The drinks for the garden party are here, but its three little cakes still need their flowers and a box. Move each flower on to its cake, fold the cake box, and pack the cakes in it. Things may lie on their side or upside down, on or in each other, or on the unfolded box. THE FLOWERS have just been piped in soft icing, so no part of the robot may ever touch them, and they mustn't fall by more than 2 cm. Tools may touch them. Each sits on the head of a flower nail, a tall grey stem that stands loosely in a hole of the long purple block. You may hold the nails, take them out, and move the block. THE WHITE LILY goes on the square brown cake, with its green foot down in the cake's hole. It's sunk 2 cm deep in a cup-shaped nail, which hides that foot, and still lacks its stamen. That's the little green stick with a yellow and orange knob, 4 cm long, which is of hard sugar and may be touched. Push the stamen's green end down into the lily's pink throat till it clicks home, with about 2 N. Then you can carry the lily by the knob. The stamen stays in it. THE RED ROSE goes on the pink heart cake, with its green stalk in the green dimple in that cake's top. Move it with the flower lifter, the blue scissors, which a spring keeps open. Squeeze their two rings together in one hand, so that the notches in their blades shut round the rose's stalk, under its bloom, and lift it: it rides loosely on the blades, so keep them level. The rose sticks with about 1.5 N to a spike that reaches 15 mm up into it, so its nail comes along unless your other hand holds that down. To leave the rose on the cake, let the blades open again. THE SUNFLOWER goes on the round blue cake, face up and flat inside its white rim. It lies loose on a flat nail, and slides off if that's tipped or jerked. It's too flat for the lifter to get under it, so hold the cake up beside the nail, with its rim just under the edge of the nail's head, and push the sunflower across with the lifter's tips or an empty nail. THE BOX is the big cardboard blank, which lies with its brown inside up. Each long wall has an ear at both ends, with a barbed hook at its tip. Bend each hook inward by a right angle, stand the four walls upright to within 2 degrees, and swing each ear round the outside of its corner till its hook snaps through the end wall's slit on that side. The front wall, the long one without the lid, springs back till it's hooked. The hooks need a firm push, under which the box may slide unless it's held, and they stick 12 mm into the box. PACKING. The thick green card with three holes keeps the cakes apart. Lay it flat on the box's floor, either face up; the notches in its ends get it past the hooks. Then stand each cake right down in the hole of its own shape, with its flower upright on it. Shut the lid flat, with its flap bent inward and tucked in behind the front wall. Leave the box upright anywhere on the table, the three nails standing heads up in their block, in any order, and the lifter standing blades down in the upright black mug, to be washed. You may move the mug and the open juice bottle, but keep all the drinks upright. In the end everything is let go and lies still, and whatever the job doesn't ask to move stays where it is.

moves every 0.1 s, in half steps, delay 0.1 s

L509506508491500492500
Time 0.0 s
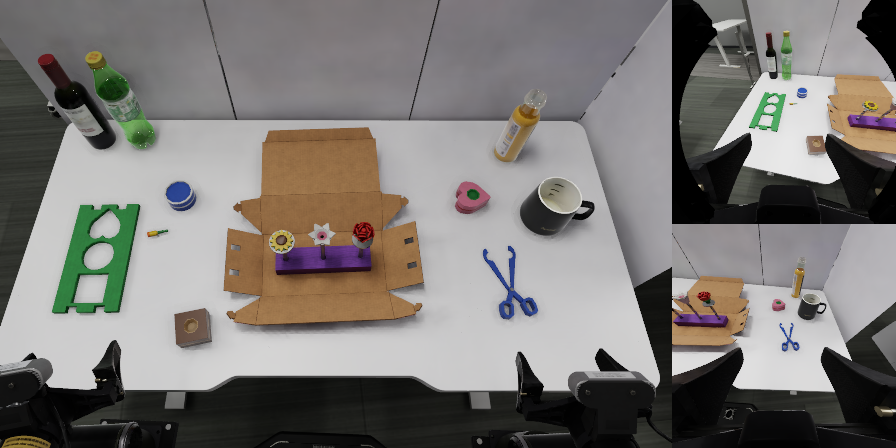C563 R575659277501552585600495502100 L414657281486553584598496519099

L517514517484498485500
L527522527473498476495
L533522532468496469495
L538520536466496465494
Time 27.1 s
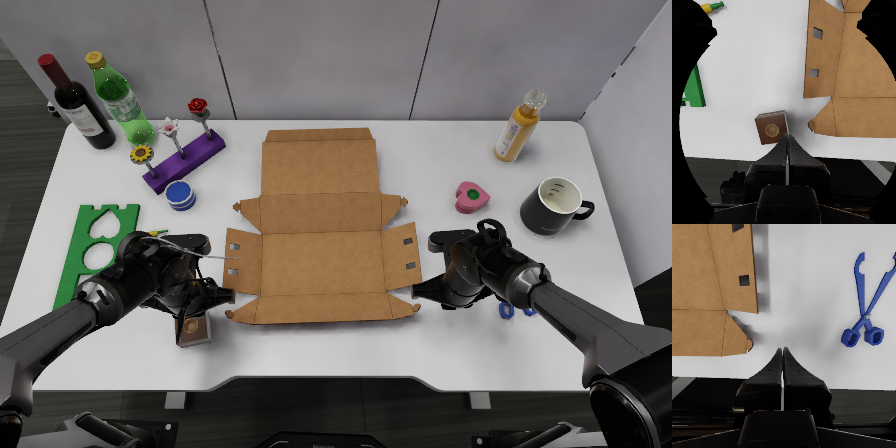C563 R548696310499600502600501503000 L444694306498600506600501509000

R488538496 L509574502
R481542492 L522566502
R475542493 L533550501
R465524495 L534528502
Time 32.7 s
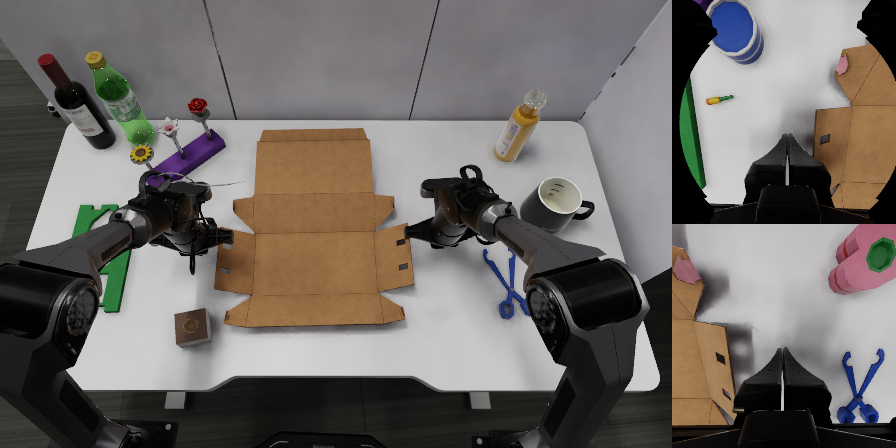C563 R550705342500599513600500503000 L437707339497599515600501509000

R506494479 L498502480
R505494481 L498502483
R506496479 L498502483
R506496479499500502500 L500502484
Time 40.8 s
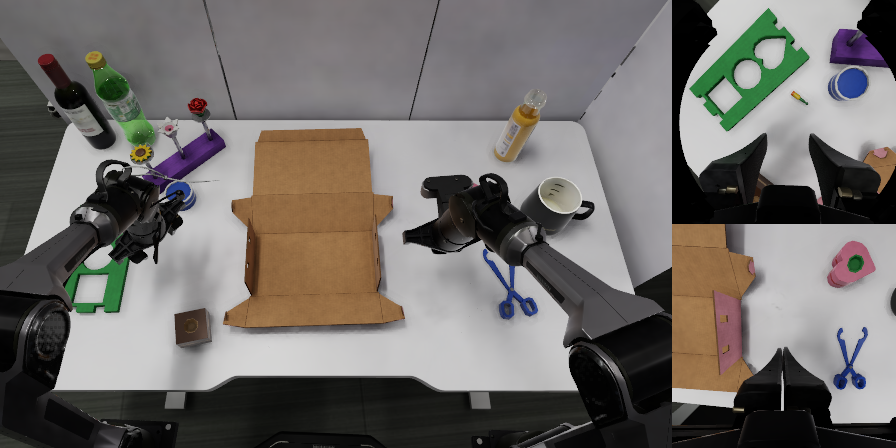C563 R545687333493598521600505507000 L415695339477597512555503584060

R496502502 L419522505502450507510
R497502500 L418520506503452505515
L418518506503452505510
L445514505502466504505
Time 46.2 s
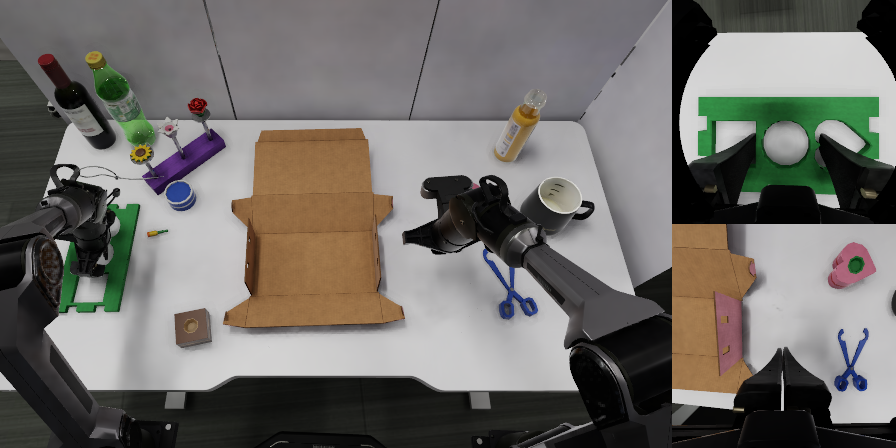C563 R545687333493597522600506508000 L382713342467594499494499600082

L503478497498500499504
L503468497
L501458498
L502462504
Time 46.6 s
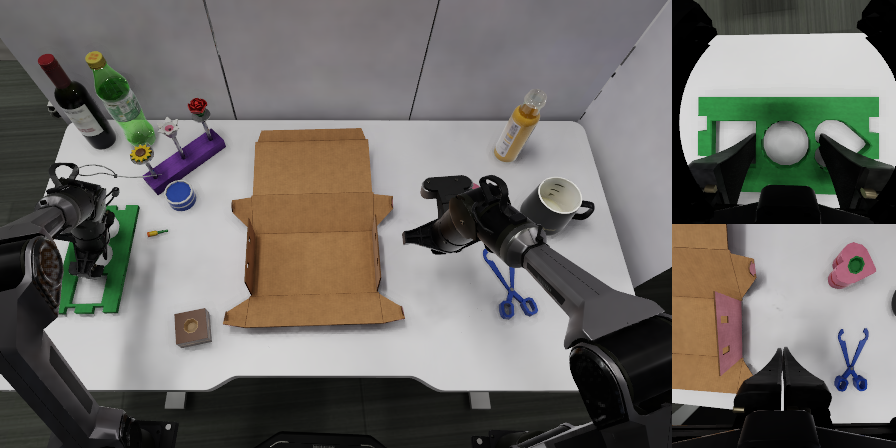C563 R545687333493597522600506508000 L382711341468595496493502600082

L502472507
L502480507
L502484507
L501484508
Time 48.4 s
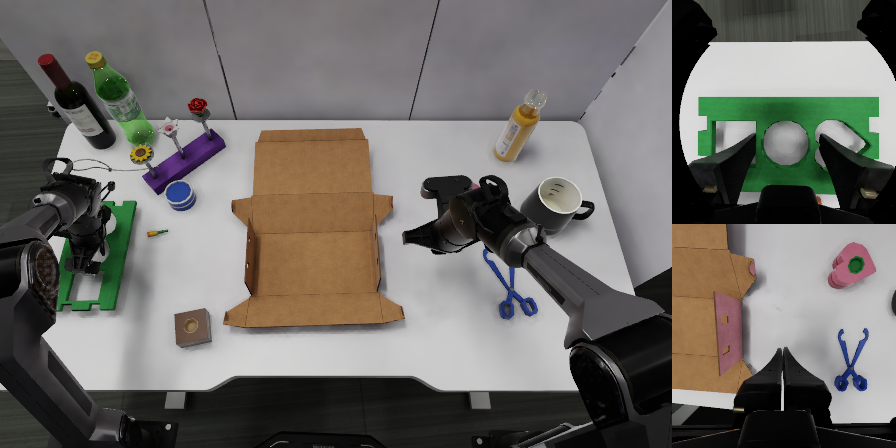C563 R545687333493597522600506508000 L382708342468595497493501600082

L500496503
hold
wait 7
R493500518501504508514 L522490498500510500500
R485498534500508516507 L545478498500520500500
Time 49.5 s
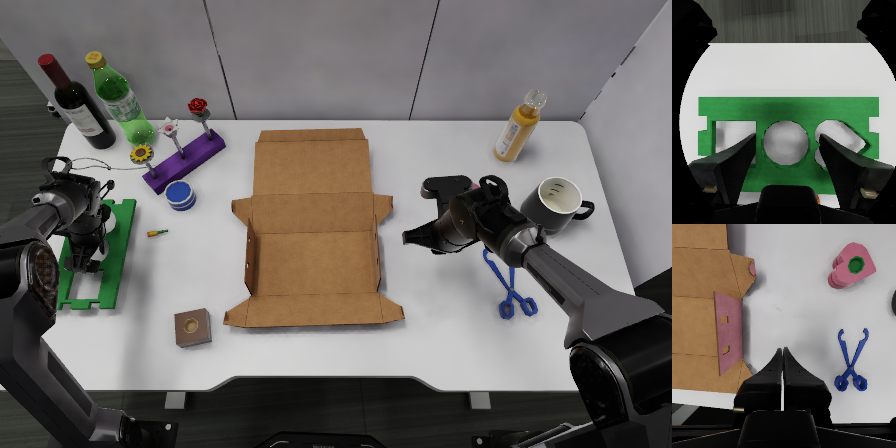C563 R544687333492597522600506507003 L382707342468595498494500600082

R478498556500512523510 L569470494500530500500
R472498570499514527505 L582472491498536499500
R475500567497512526500 L577476487497532500500
R475502567499512527508 L577474487496532499500
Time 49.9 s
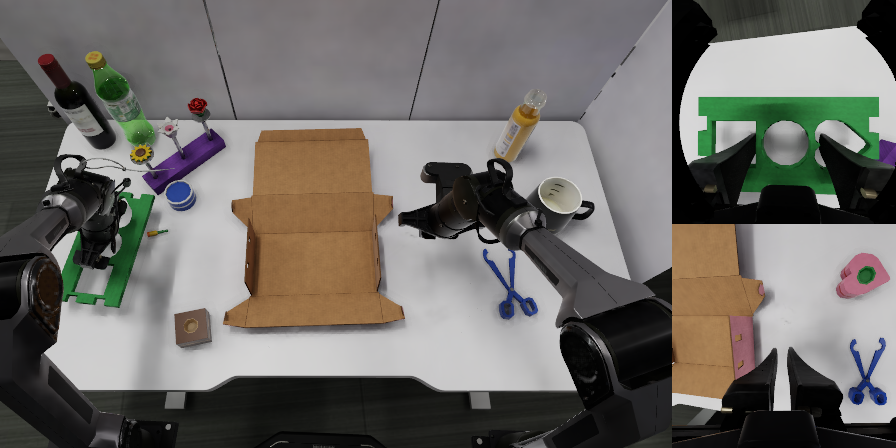C563 R540686343480595523598520500012 L394700343468594506511498599082

R475502567497512529508 L578472486496534499500
R476504562496512527500 L575474486496532499500
R474506564496514527507 L577474485496532502500
R473510563496514527507 L578474486496534502500
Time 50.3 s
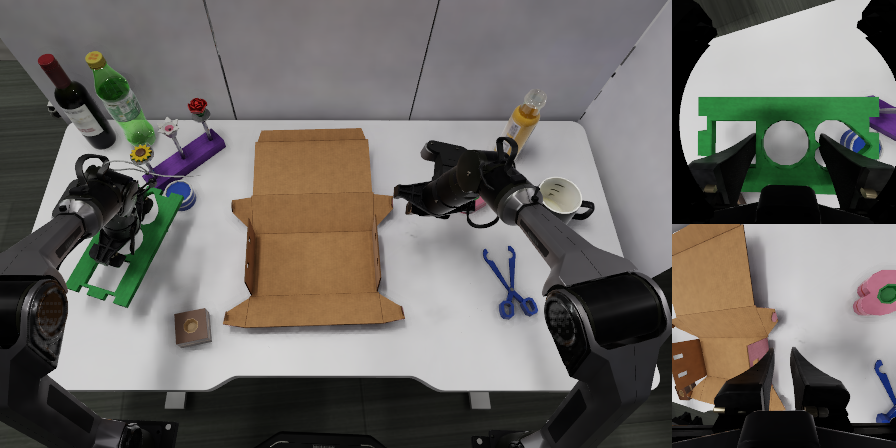C563 R537687354468591525593535492022 L406694342469595512529498596082

R475510557494512526500 L574476485496532502500
R475514560495512529507 L574476488496534502500
R474516561495512529506 L577476487497534500500
R476518555496512527500 L573476489497532500500
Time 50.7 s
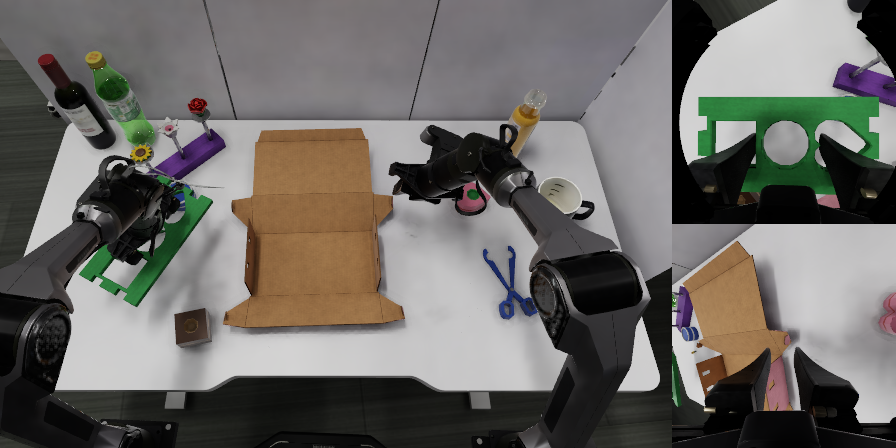C563 R533689364456586527586549484032 L419689341471594517546498589082

R475522557495512529507 L577478490497532500500
R475524560496512530507 L582478494499534502500
R478522556496510527500 L577480497500532500500
R476526558497512529505 L579486497500534500500
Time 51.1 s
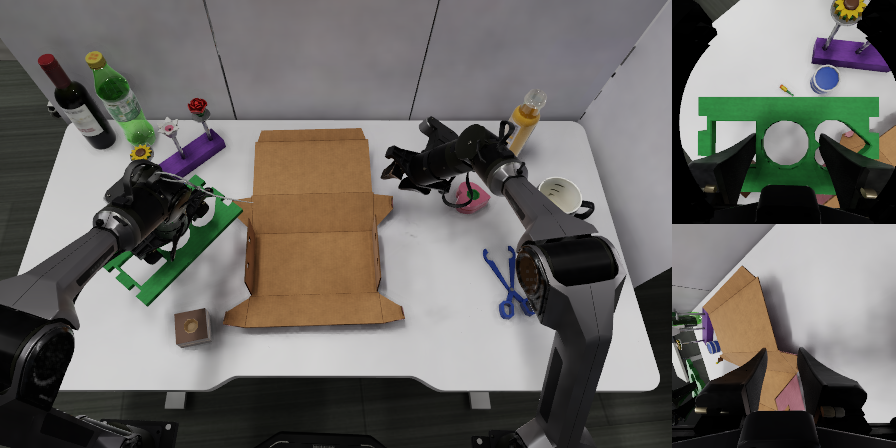C563 R529693373446579529576561477038 L432685340475594521562499579082

R475528560496512530505 L582490497500534500500
R476526555497512529500 L578494499500532500500
R478528556497512529505 L581500498500532500500
R478528559497512529500 L584506498500534500500
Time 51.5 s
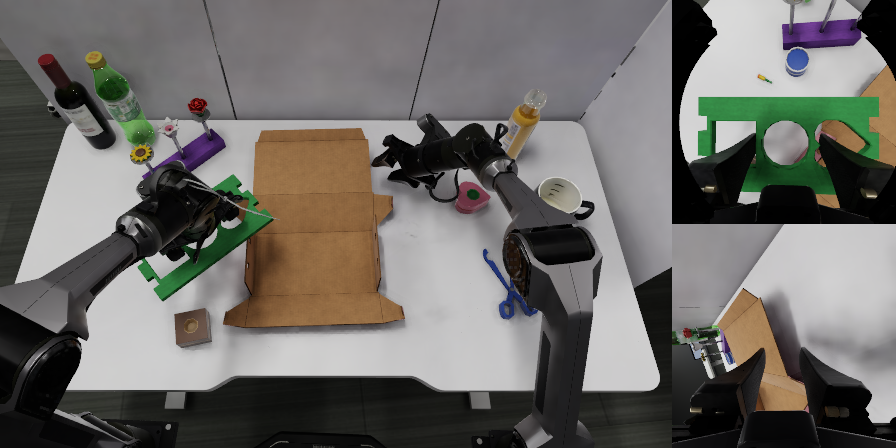C563 R525698382437570532564571470045 L445683339480594526575498566082

R479526558499512527500 L579514497499532502500
R482522547498510524500 L582520497499532502500
R484518539498508522500 L587524498499534502500
R488514534499506517500 L585524499499534502500
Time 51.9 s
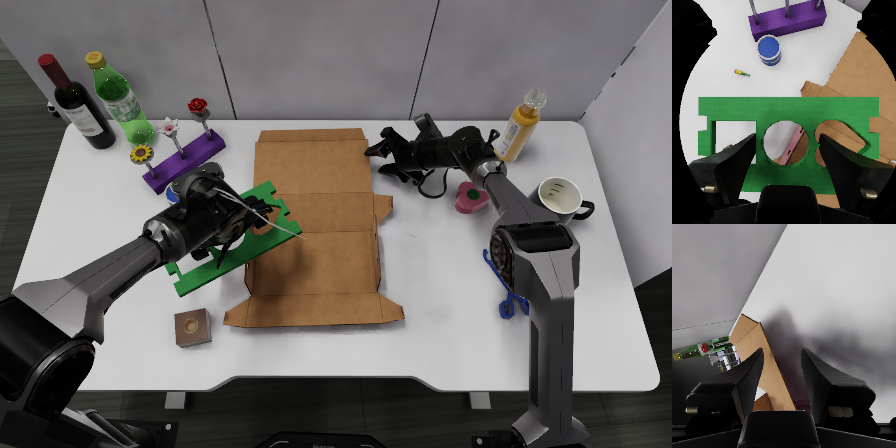C563 R522703391431562537552578465047 L458684338483594528585499552082

R492508522498504512500 L588524502500534500500
R497504510499502507500 L591524501500536500500
L587524500500534500500
L587524500500532500500
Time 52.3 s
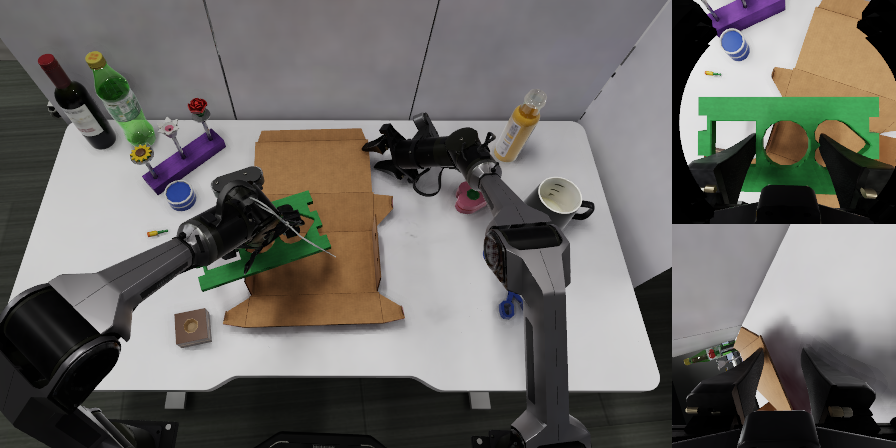C563 R521704393429559539548580464047 L471686337489594531594500535082

L580524500500530500500
L571522501501526498500
L560520499501522498500
L543516501501516498500
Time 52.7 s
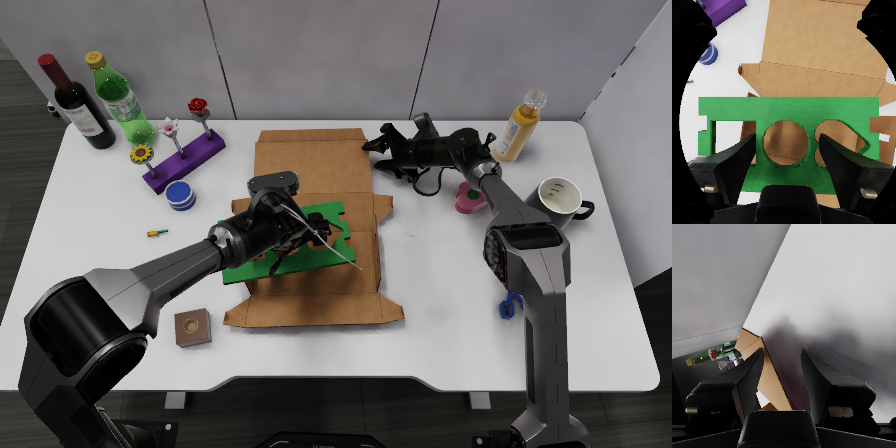C563 R522704394429559539547581464047 L482688337493594532598500521082

L537516502500514500500
R497498497 L533516501500512500500
L533516501500512500500
L530516498498510499500
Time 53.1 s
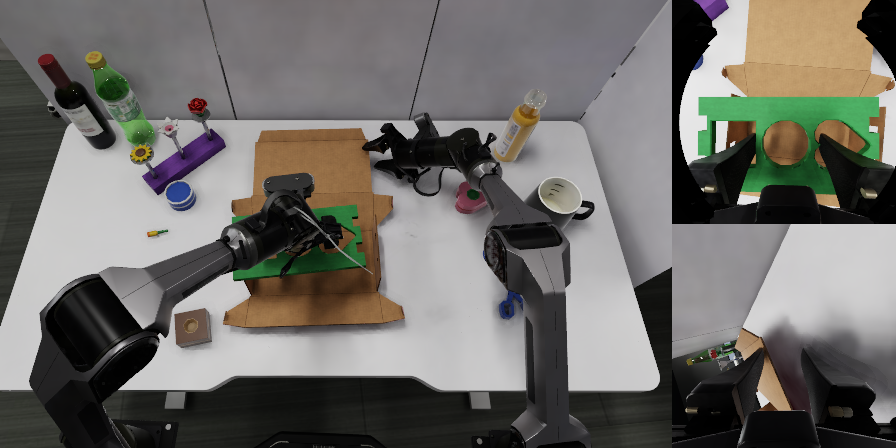C563 R522704394429558539547581464047 L486689337495594533599500515082

L528514500498510499500
L528514500498510499500
L528514500500510500500
L521514499500508500500
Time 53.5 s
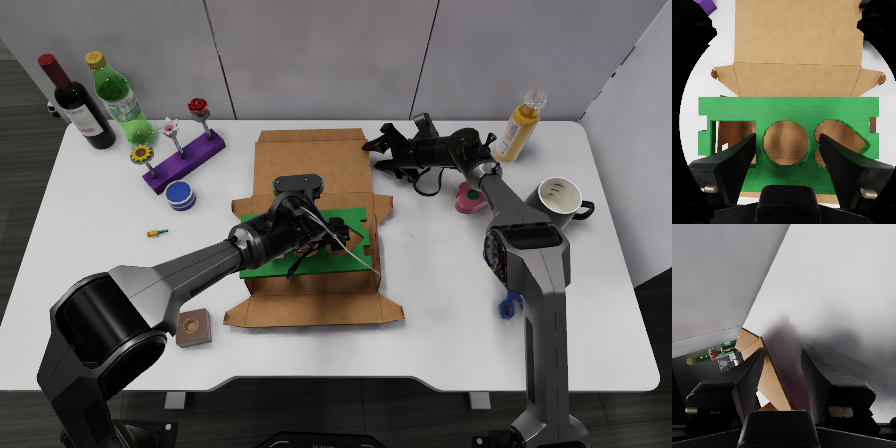C563 R521704393429558539547581464047 L489689337497594533599500511082

L516514500
L510512500
L510512500
L510512500
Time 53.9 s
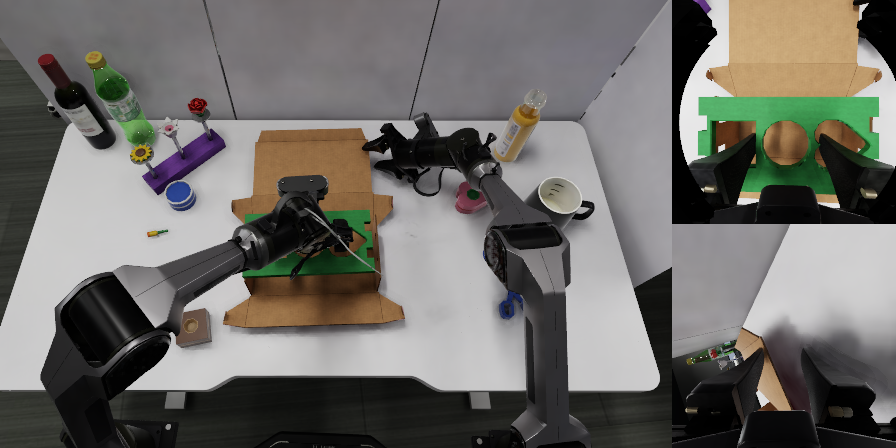C563 R521704393429558539547581464047 L490690336497594533600500510082

L510512500
L510512500
L510512500
L507510501
L506504502
hold
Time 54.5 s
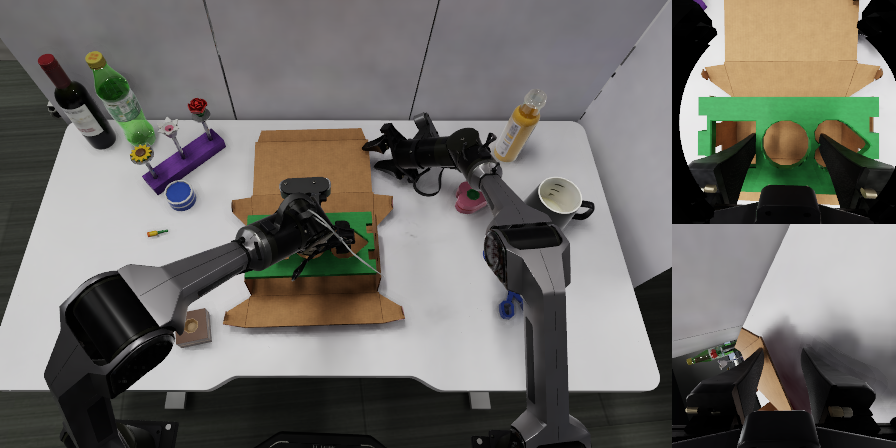C563 R521704393429558539547581464047 L491691336497595533600500509082

hold
hold
hold
L501516498
L503530500
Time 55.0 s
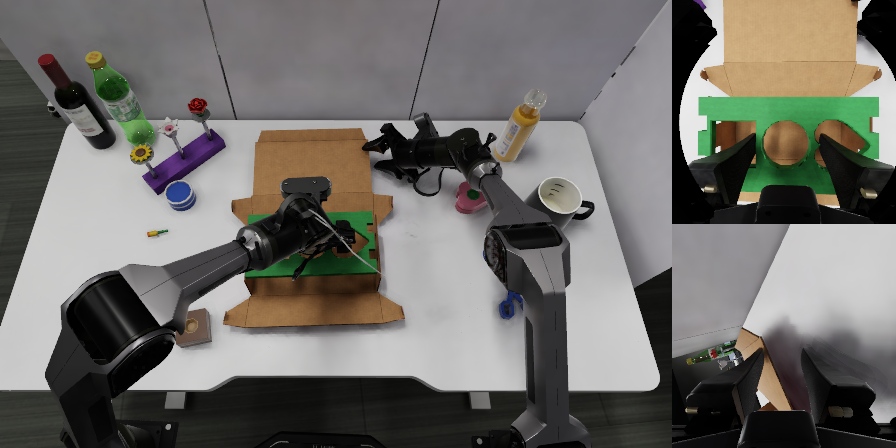C563 R521704393429558539547581464047 L491691337498594533600499509082

L503558500
L497582497
L494566498
L494566498
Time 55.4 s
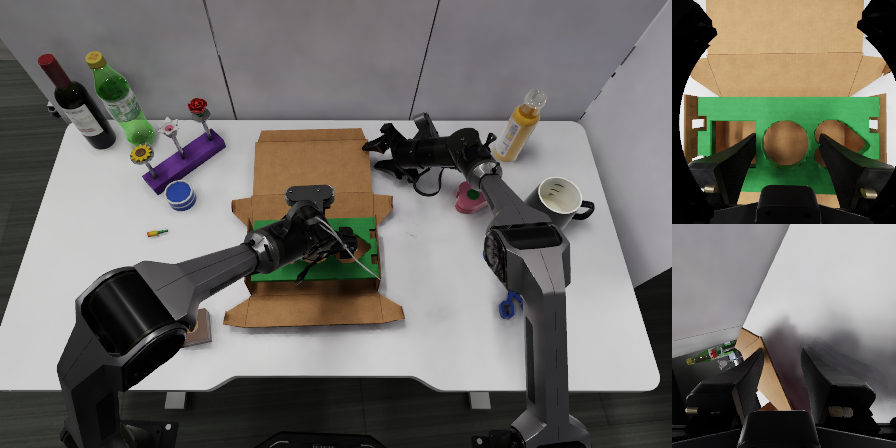C563 R521704393429558539547581464047 L493701337499595532600499508082

L493570499
L493568499
L491560498
L483546492499498504500
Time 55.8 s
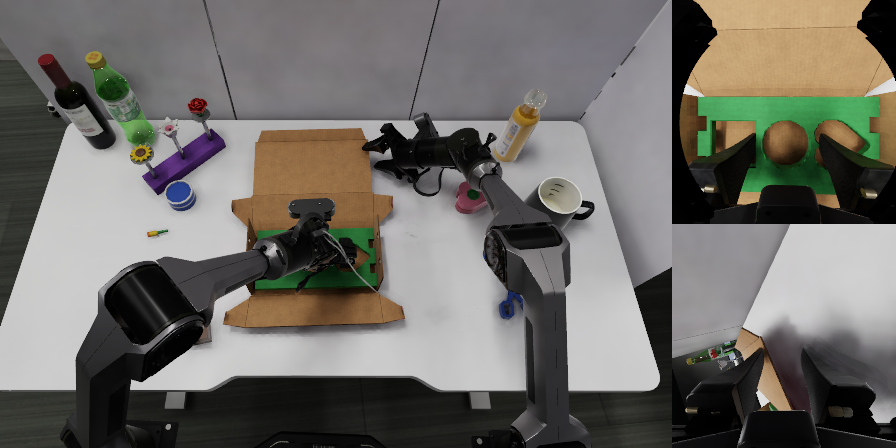C563 R521704393429558539547581464047 L493710337499595533600499508082

L476540486497498507500
L471536479492498509500
L468540477488496511500
L463544473487496513500
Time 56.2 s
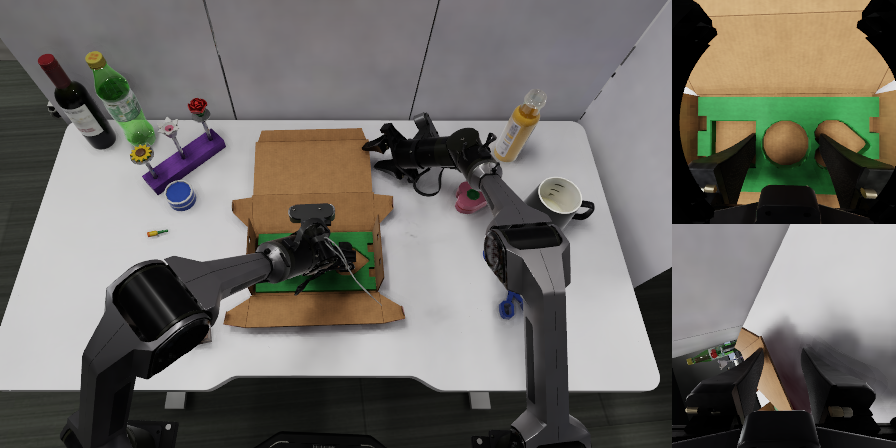C563 R521704393429558539547581464047 L493712337498594533600499507082

L461546472489498514500
L458550469487496516500
L457554468485496516500
L455556467485496516500
L452560464483496517500
L450562463483496517500
L450562463483496517500
L452562461483496517500
L452562461483496517500
L450562463483496517500
L450562463483496517500
L450562463483496517500
L452562461483496517500
L452560461483496517500
R486494499503496500500 L452562461483496517500
R470488496507494498500 L450562463483496517500
R457478493512488494500 L450562463483496517500
R441468491519484492500 L450562463483496517500
R452450487528480487500 L450562463483496517500
R471438485535476482500 L452562461483496517500
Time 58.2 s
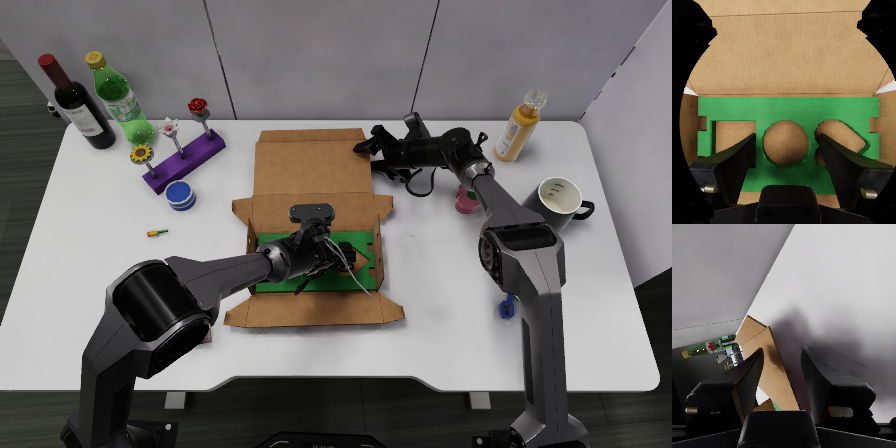C563 R514701391426558536551582474047 L493712337498594533600499507082

R488436480539474477500 L452562461483496517500
R495436478539474477500 L452562461483496517500
R492438478536478480500 L450562463483496517500
R491444480533480485500 L450562463483496517500
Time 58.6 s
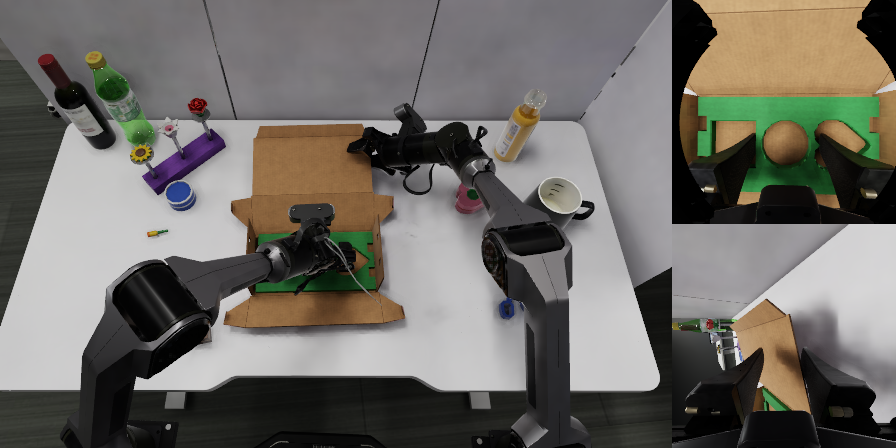C563 R514694387427559535562578496047 L493712337498594533600499507082

R490444477534480483500 L450562463483496517500
R491440472537478483500 L452562461483496517500
R490444471535478485500 L452562461483496517500
R490448474534480486500 L452562461483496517500
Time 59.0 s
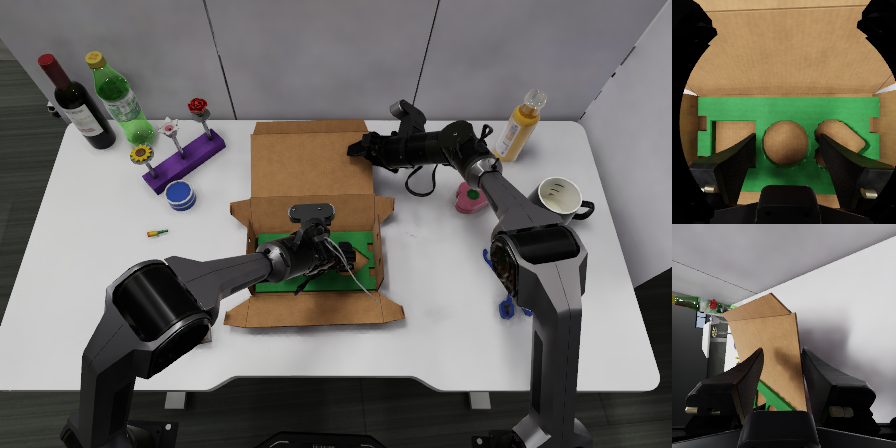C563 R514688382428560535568572516047 L493712337498594533600499507082

R488450473534480486500 L450562463483496517500
R489448468535478485500 L450562463483496517500
R489450468534478486500 L450562463483496517500
R489454468533478488500 L452562461483496517500
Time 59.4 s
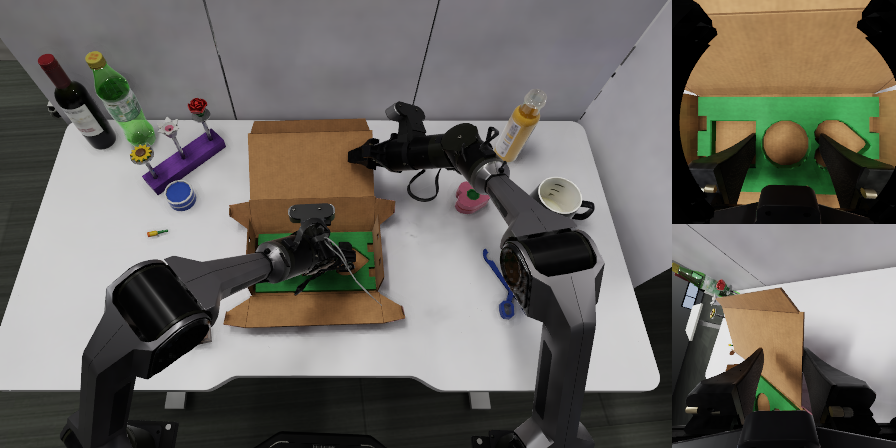C563 R514684377429561535570562536047 L493712337498594533600499507082

R488456467533478488500 L452560461483496517500
R488456464534478486500 L452562461483496517500
R486458463534478486500 L450562463483496517500
R488458464536478488500 L450562463483496517500
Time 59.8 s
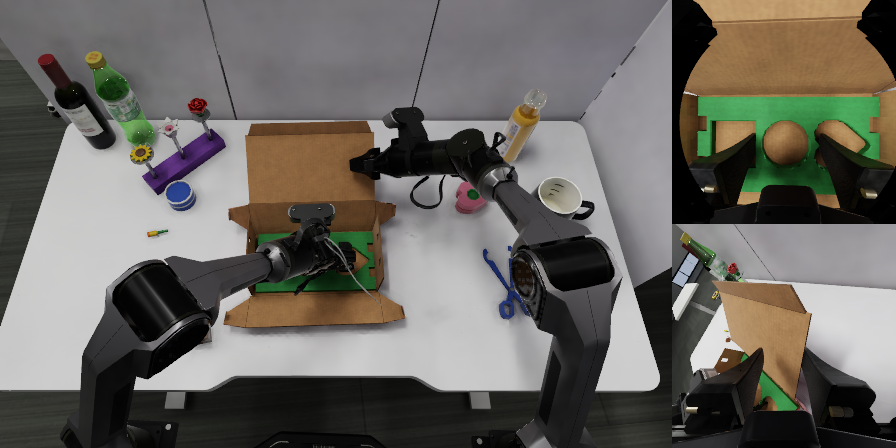C563 R515680371429561536569549553047 L493712337498594533600499507082

R486462463536476488500 L450562463483496517500
R484462462536476488500 L452562461483496517500
R484464456537474486500 L452562461483496517500
R483464451538472484500 L452562461483496517500
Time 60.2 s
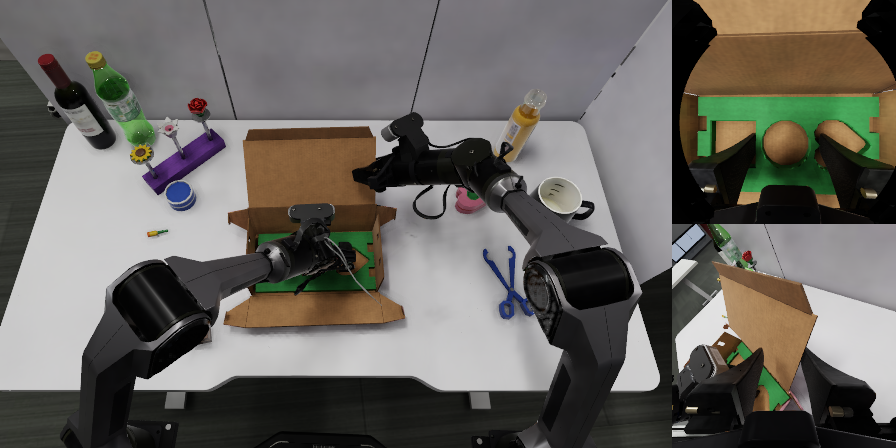C563 R516678366430561537565534568047 L493712337498594533600499507082

R482466452537472486500 L450562463483496517500
R479468455533472488500 L450560463483496517500
R478472470523480493500 L452560461483496517500
R475474480514486498500 L452562461483496517500
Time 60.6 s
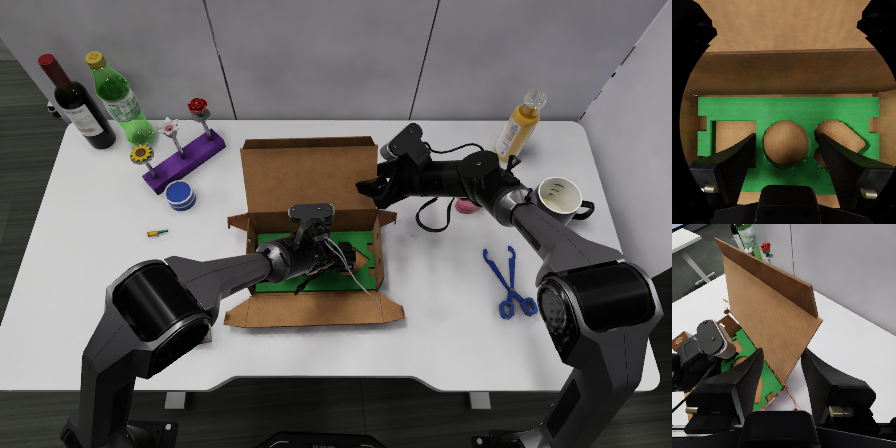C563 R517677360431561538559518579047 L493712337498594533600499507082

R478478498505496504500 L450562463483496517500
R484482510497500507500 L450560463483496517500
R507486523491504511500 L452562461483496517500
R533494532488508511500 L452562461483498517500
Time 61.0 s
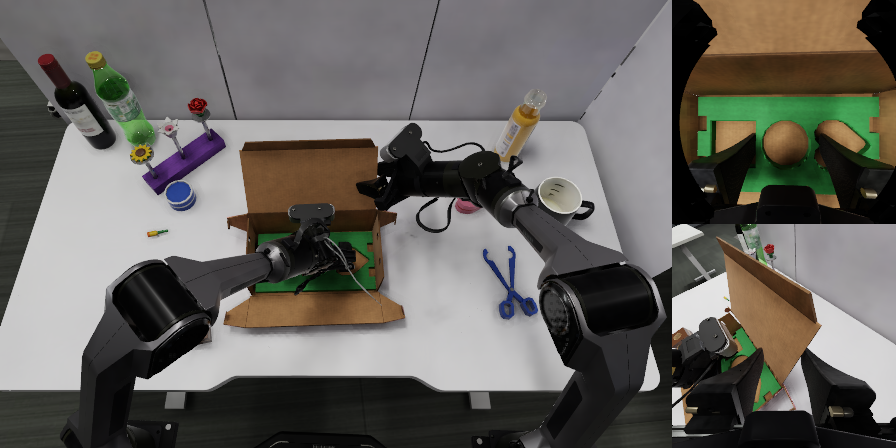C563 R516674361429560538558518580047 L492712337498594533600499507082

R546506526488506508500 L452562461483496517500
R551510523491508505500 L452562461483496517500
R544512502494500495489 L452562461483496517500
R535512485497492485489 L452562461483498517500
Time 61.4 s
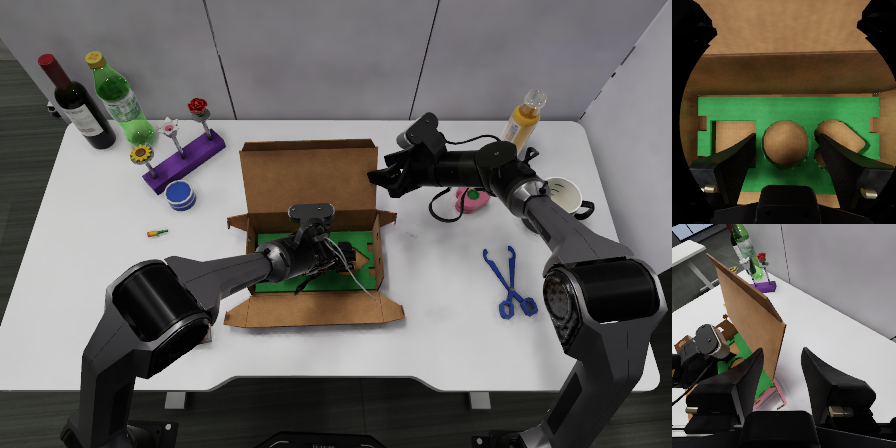C563 R523675365429559538560524576043 L492712337498594533600499507082

R533530475501484473478 L452562461483498517500
R533542472505478465483 L452562461483496517500
R523534480504484473491 L452562461483496517500
R519538482503484474487 L452560461483496517500
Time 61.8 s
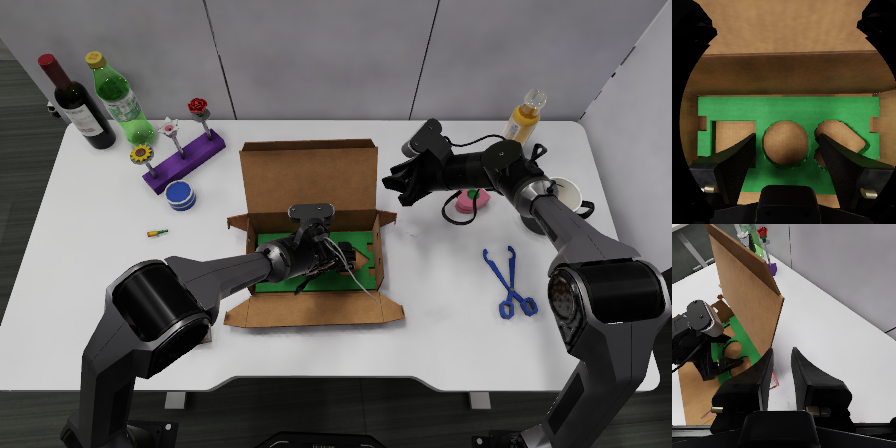C563 R528679361434568532555514582021 L492712337498594533600499507082

R516540487503486477488 L452560461483496517500
R514542488503486477494 L452562461483496517500
R513542490503488480500 L452562461483496517500
R508534493501492486500 L452562461482498519500
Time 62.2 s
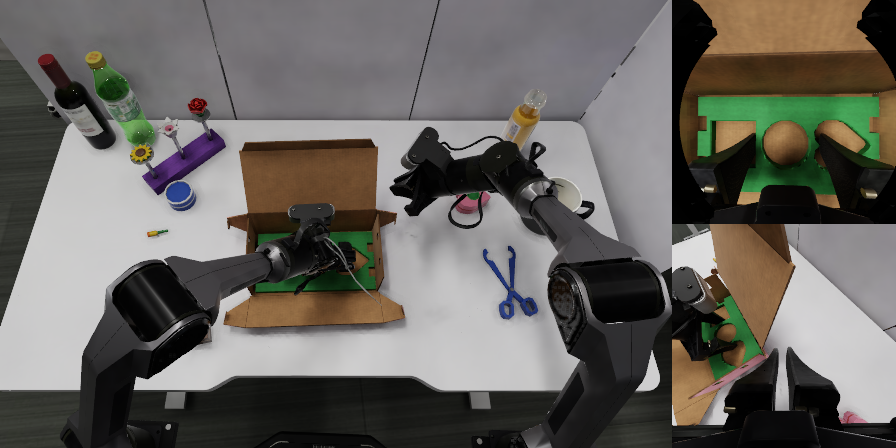C563 R530683359439574529550508586009 L492712337498594533600499507082

R505532494500494487491 L452562461483498517500
R505530497502494488491 L452560461483496517500
R505532497503494487500 L453560462483496517500
R507532498503494487500 L452562461483496517500
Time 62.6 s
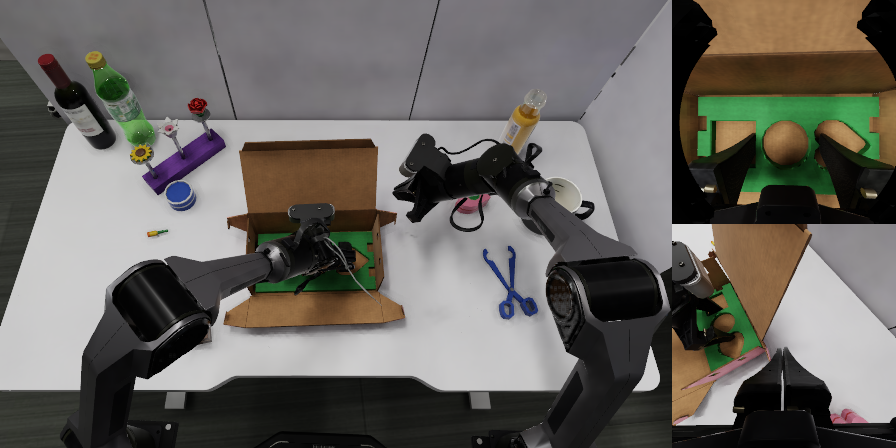C563 R531686358442577527547505588000 L492712337498594533600499507082

R506532499501494486500 L452562461483496517500
R504530498500496487500 L453560462483496517500
R503522500500498490500 L452560461483496517500
R502514501 L452562461483496517500
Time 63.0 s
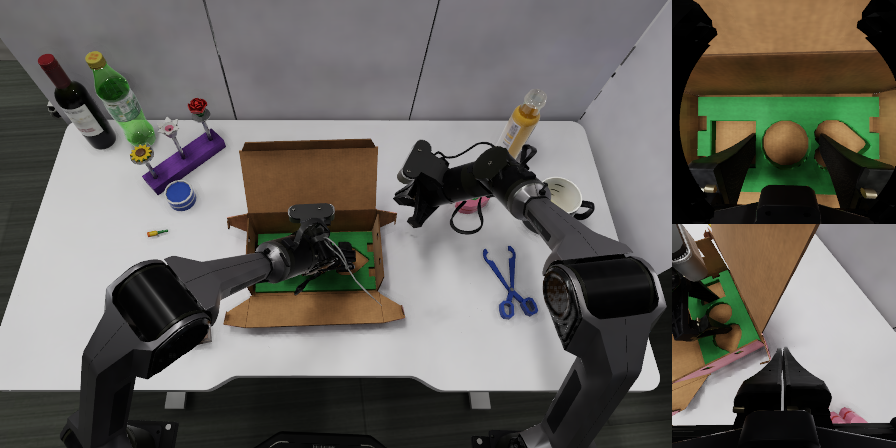C563 R532689358445579525544502590000 L492712337498594533600499507082

R502512504 L453562462483496517500
R500512503 L452562461483496517500
R500512503 L452560461483498517500
R500512503 L452560461483498517500
R500510503 L452562461483496517500
R502512501 L452562461483496517500
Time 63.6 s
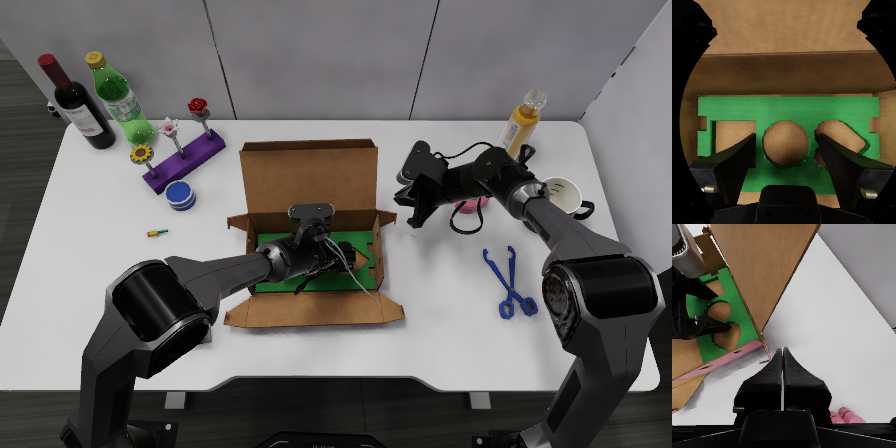C563 R532689358445580525544501590000 L492712337498594533600499507082

R502510501 L452560461483496517500
R502508501 L452560461483496517500
R502508501 L452562461483496517500
R502508501 L452562461483496517500
R502508501 L452562461483496517500
R502508501 L452560461483498517500
R500506500 L452560461483498517500
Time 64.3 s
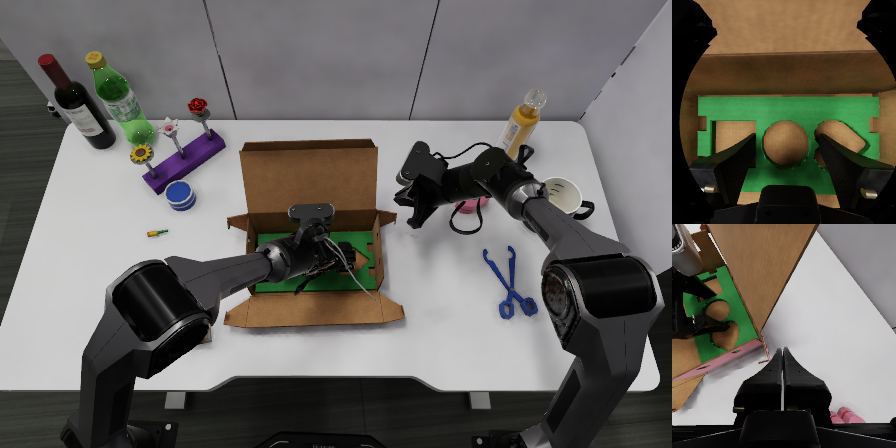C563 R532690358446580526544501590000 L492712337498594533600499507082

R500504500 L452562461483496517500
L452562461483496517500
L452562461483496517500
L452560461483496517500
R493482502495502509514 L452562461483496517500
R488464506493506518513 L452562461483496517500
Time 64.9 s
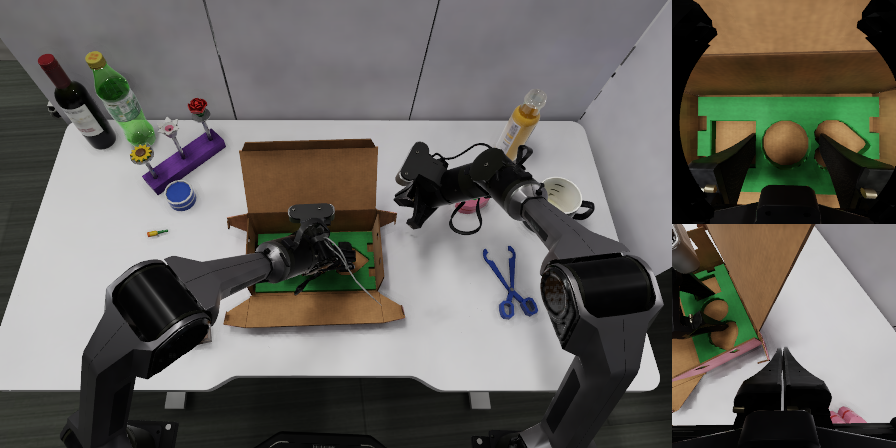C563 R532690358446580526544501590003 L492712337498594533600499507082

R480436509488512531526 L452562461482498519500
R473414512483514540518 L452560461483496517500
R466408517481516546525 L452560461483496517500
R464408520481518549517 L453560462483496517500
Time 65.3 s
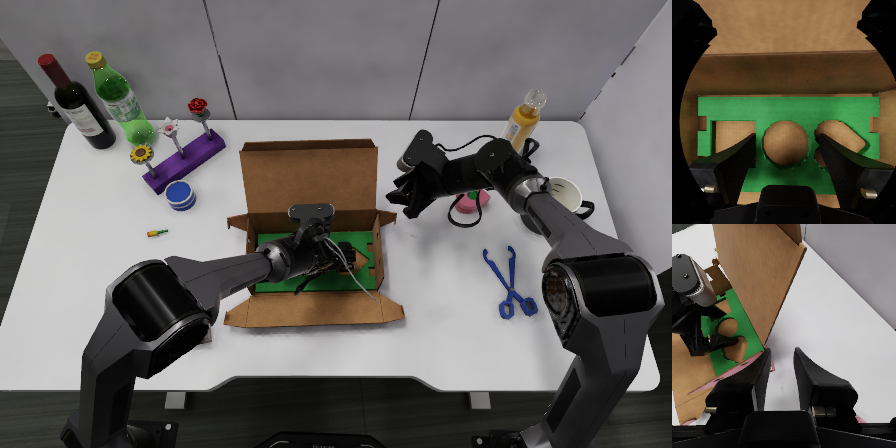C563 R528681360436573524549515586036 L492712337498594533600499507082

R458436523483514543513 L453562462483496517500
R457460525486512537506 L453562462483496517500
R453478516491506524500 L453560462483496517500
R449482506494502513500 L453560462483496517500
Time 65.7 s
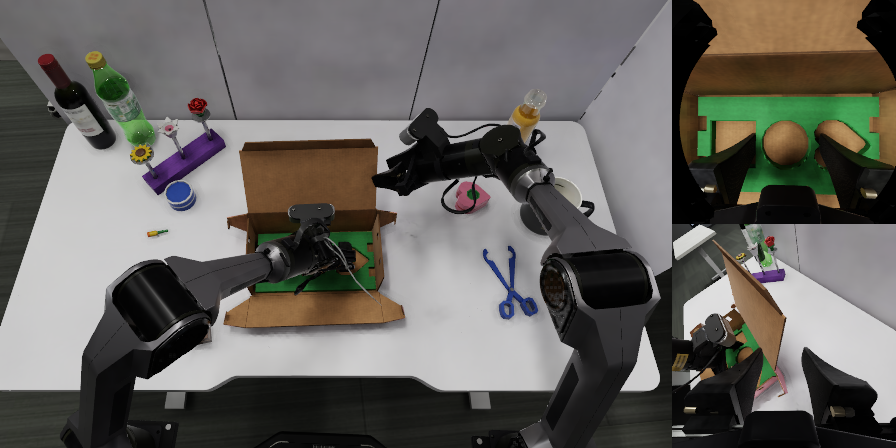C563 R522675364425562525553532579049 L492712337498594533600499507082

R448480494499498507500 L453562462483496517500
R450478488505498504500 L453560462483496517500
R471478482510496503500 L453560462483498517500
R488476477514494501500 L453560462483498517500
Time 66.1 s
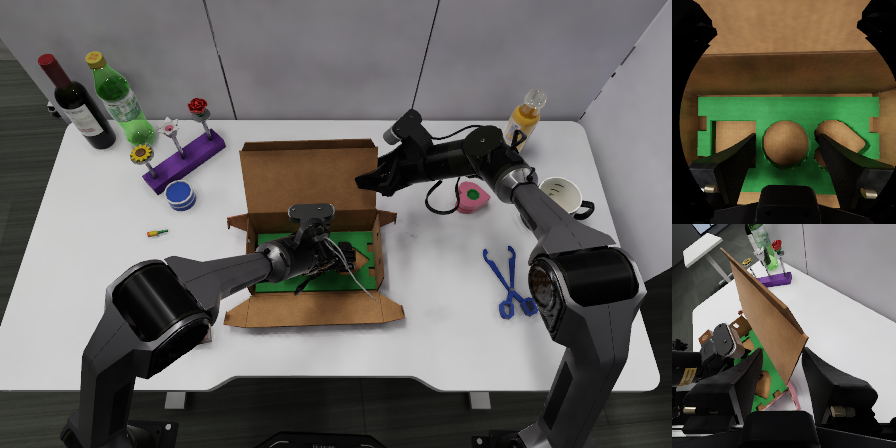C563 R515675362424561523551533580049 L492712337498594533600499507082

R497474475518492499500 L453562462483496517500
R498472473520488498500 L453562462483496517500
R497474472520486498500 L453560462483496517500
R495474471521484499500 L453560462483496517500
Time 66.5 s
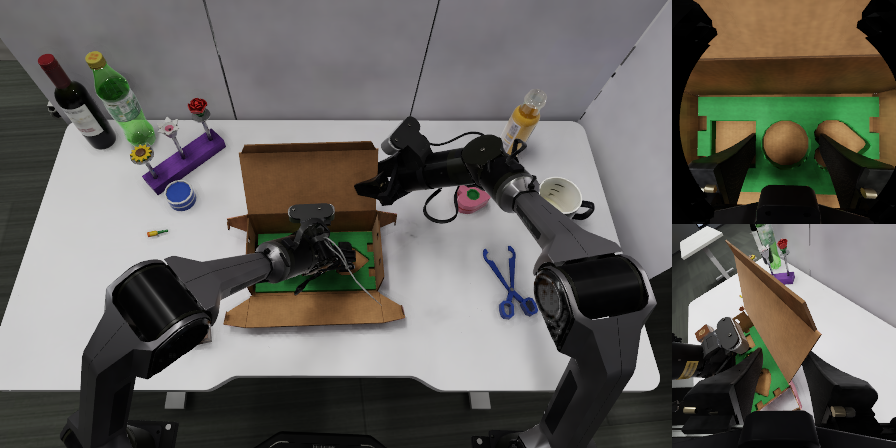C563 R516675358425562525548526584050 L492712337498594533600499507082

R494474469521484499500 L453560462483496517500
R492474468521484499500 L453560462483496517500
R490474477517488501500 L453560462483496517500
R490476484512490502500 L453560462483496517500
